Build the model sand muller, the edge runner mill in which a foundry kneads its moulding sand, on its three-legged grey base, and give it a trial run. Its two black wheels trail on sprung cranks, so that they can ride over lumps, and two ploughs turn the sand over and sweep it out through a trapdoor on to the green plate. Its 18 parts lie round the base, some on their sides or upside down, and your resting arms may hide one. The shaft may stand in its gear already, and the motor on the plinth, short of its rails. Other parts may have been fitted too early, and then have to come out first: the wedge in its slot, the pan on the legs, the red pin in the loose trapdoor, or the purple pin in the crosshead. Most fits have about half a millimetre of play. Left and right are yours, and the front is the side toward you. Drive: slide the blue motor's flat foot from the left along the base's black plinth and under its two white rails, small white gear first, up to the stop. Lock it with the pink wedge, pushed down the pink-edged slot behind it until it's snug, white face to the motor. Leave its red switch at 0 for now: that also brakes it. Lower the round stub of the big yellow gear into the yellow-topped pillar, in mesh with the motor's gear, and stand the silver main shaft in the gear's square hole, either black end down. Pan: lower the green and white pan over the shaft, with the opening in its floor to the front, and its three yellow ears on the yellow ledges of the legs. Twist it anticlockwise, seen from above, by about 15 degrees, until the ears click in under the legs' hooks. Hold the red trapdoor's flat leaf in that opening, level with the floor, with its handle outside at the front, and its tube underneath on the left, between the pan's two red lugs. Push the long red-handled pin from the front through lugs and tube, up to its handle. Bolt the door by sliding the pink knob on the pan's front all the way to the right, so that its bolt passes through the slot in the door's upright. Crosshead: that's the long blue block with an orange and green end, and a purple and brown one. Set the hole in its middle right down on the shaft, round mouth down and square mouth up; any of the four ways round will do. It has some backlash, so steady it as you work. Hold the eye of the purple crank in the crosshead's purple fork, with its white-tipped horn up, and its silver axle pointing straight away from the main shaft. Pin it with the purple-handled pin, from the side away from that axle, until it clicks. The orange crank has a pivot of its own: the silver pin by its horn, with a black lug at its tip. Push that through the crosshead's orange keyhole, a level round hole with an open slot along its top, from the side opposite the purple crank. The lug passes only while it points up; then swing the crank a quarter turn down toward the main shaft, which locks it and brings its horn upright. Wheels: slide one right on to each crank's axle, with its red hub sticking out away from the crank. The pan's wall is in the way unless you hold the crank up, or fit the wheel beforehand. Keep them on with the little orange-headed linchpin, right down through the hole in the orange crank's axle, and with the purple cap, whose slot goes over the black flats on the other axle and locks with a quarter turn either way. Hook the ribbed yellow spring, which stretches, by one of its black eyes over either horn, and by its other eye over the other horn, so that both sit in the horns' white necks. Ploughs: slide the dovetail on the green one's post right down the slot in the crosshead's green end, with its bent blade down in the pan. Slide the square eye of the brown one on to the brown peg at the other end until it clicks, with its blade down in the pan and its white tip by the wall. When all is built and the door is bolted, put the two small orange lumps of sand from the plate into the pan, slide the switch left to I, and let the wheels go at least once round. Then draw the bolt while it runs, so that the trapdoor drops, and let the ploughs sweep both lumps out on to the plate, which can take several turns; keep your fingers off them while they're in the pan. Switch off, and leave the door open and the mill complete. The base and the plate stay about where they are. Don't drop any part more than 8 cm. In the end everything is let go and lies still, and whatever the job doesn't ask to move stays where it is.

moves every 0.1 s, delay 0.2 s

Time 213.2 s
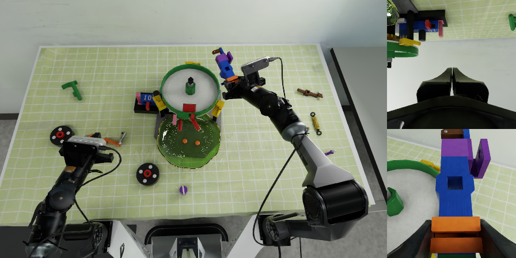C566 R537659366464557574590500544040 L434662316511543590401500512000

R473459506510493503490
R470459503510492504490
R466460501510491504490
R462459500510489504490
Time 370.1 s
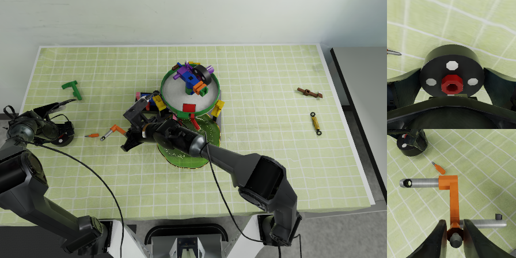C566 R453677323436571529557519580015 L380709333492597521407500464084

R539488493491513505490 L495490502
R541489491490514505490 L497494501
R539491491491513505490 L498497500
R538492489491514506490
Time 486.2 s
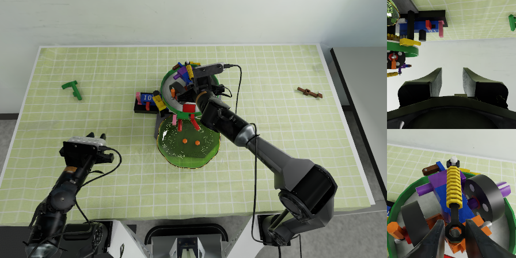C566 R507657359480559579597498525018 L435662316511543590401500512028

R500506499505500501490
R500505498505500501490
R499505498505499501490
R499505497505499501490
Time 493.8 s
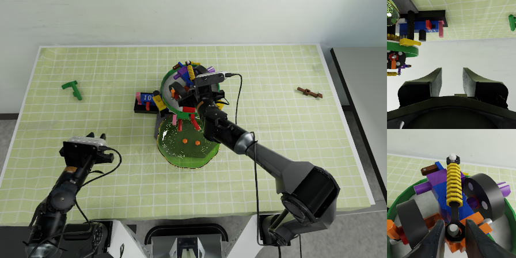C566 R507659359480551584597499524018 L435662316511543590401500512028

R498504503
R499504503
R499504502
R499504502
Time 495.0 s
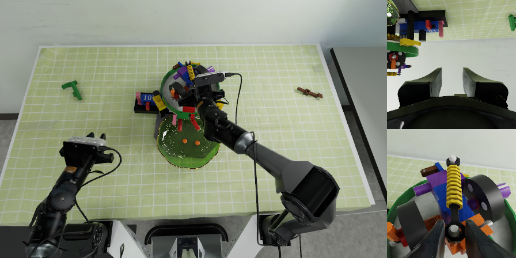C566 R507659359479550584597499524018 L435662316511543590401500512028

R500511499
R500513499
R500513499
R500513499
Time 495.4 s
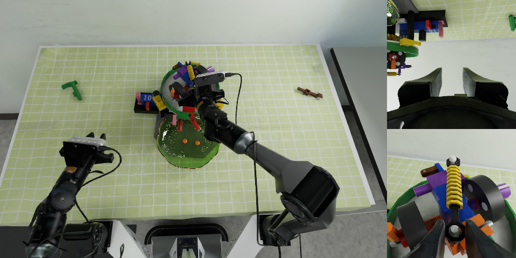C566 R507659359479550584597499524018 L435662316511543590401500512028

R500513498497500498490
R501513498497501498490
R501513498497500498490
R501513498497500498490
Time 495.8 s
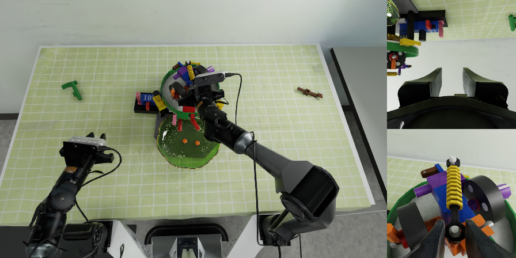C566 R507659360479549585597499524018 L435662316511543590401500512028

R501513498497500498490
R501513498497500498490
R500510498496500498490
R500508498495500498490
R500506498494500498490
R501504498494500498490
R500502498494500498490
R500500497494500498490
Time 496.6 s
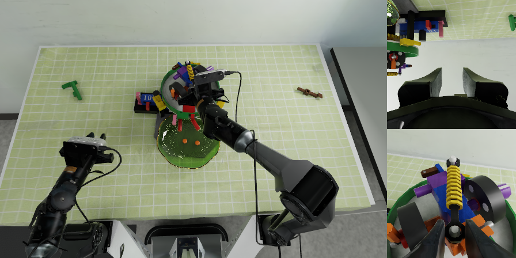C566 R507659360479552583597499525018 L435662316511543590401500512028

R500498497494501499490
R500496497494501499490
R500494496495501500490
R500493496495500500490
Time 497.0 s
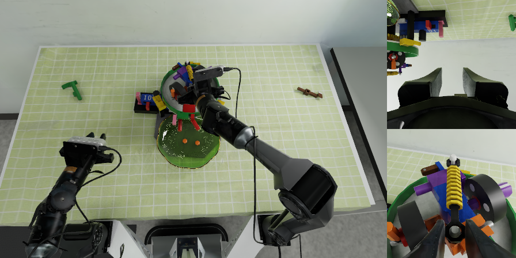C566 R507659360480556580597497526018 L435662316511543590401500512028

R500495496496500500490
R500496496
R500496495
R500496495
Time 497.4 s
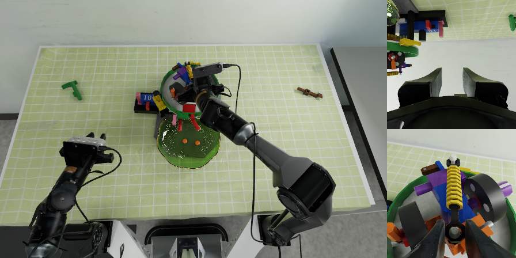C566 R507658360480560578596497526018 L435662316511543590401500512028

R500496495
R500496495
R500496495
R499496496
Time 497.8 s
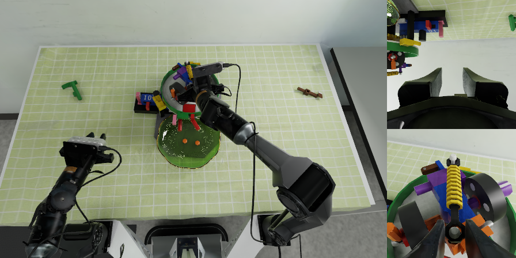C566 R507658360480560577596498526018 L435662316511543590401500512028

R500496497
R500497497
R501497498
hold
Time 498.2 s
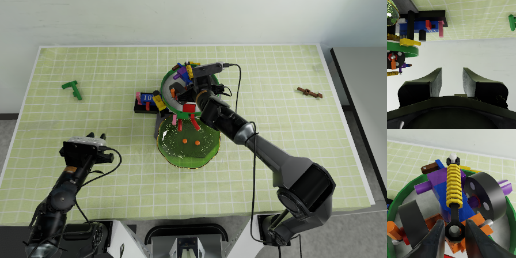C566 R507658360481561577597498526018 L435662316511543590401500512028

hold
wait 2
R499502501502500501490
R499503501503500501490
R499504501504500501490
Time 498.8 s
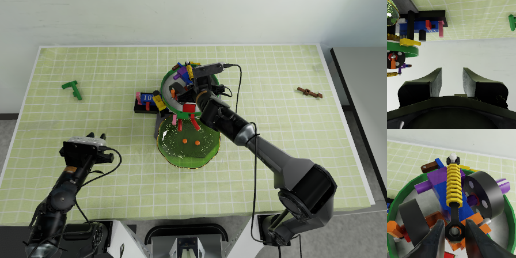C566 R507657359481561577597498526018 L435662316511543590401500512028

R499504501505500501490
R499504500505500501490
R499504500505500501490
R499504500504500501490
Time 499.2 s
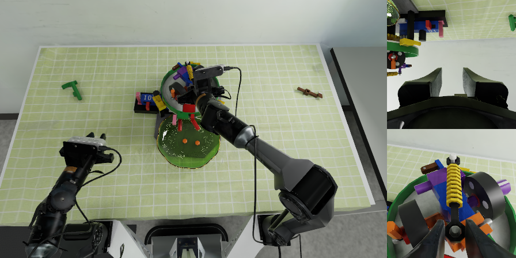C566 R507658359481557580597498525018 L435662316511543590401500512028

R499504500504499501490
R499504500504499500490
R499504500504500500490
R500504501504500500490
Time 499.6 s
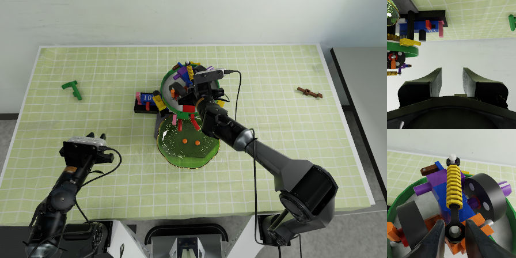C566 R507659360480553582597498525018 L435662316511543590401500512028

R500505502503500500490
R500505503
R500504503
R500504503
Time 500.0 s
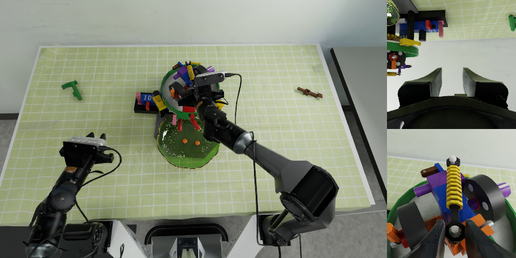C566 R507659359480549584597500523018 L435662316511543590401500512028

R500504502
R500504502
R500504503
R500504502
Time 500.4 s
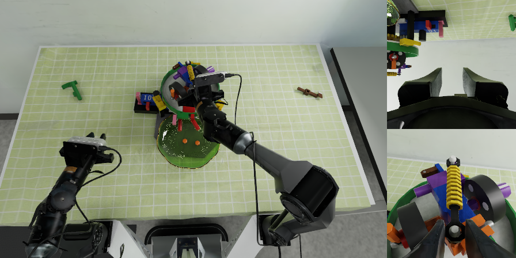C566 R507659359480549585597500523018 L435662316511543590401500512028

R500504502
R500506502
R500507501
R500509500499500499490
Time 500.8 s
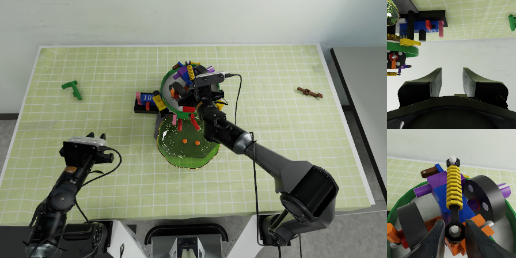C566 R507659359480549585597500524018 L435662316511543590401500512028

R501511500
R501512499498501499490
R501514499497501499490
R501513499497501498490
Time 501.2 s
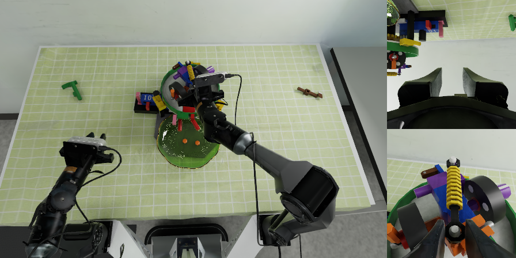C566 R507659359479548585597500524018 L435662316511543590401500512028

R501513499497500498490
R501513499497500498490
R500513499497500498490
R501513499497500498490
R501513499497500498490
R501513499497500498490
R501512499497501498490
R501510499496500498490
R501507500495500498490
R500505500494500498490
R501503500494500498490
